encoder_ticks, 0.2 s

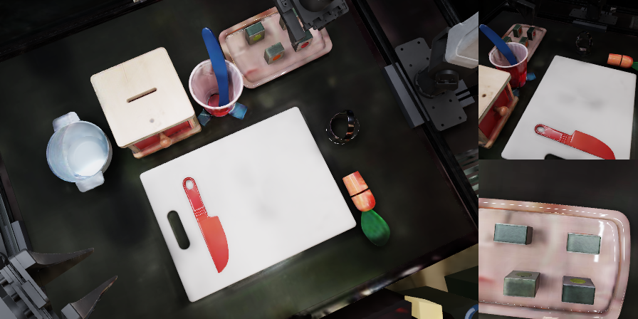R joints -36 86 62 -53 11 43, 168 -251 101, 30 7 -95, 16 -99 -2, 58. L joints -42 65 64 -50 -50 -43, -90 202 246, 30 -82 -49, -94 -35 1, 45. Camera -117 14 735, 17 -8 -98, -40 -92 0
1643,3027,2755,1450,2178,2540,58,1566,2785,2781,1481,1479,1558,45

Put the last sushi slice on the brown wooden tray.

1764,2988,2795,1375,2246,2685,57,1566,2785,2781,1481,1479,1558,44
